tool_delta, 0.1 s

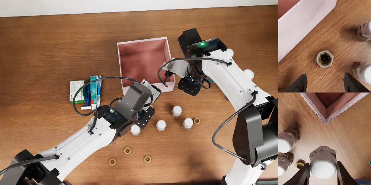R 156 792 335, 2 100 -1, 49 0 87, 31. L 2 800 267, 33 84 43, 78 1 -62, 43. Camera 894, -2 93 37, 100 2 0

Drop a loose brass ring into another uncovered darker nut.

R527475498499502489489 L455502489488495521501
